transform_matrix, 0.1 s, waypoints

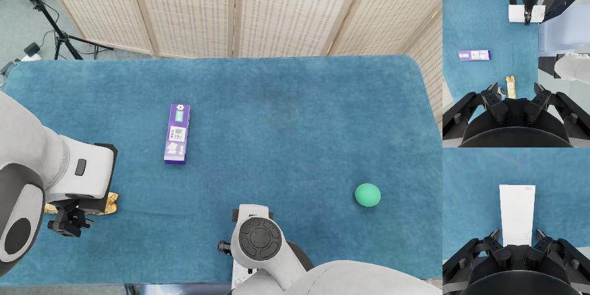R 272 -53 19, 0 0 -100, -4 -100 0, 85. L 332 246 313, 1 2 -100, -100 2 -1, 85. Camera 220 5 843, 38 3 -92, 5 -100 -1
right matrix: 0.999 -0.039 -0.003 0.272 -0.039 -0.999 -0.004 -0.053 -0.003 0.005 -1.000 0.019; gripper: 0.085
left matrix: -0.022 -1.000 0.013 0.332 -1.000 0.022 0.015 0.246 -0.016 -0.013 -1.000 0.313; gripper: 0.085

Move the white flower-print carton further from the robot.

right matrix: 0.999 -0.040 -0.001 0.272 -0.040 -0.999 -0.004 -0.053 -0.001 0.005 -1.000 0.019; gripper: 0.032
